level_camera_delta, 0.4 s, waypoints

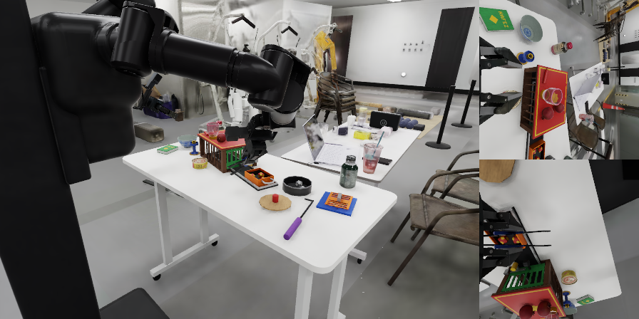R 27 403 1052, -30 82 50, -22 -56 79, 29. L -310 291 1327, 68 57 46, 56 0 -83, 42. Camera 542, 0 36 93, 100 0 0

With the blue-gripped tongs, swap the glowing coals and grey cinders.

R471524483485535536497 L500500500500500500501
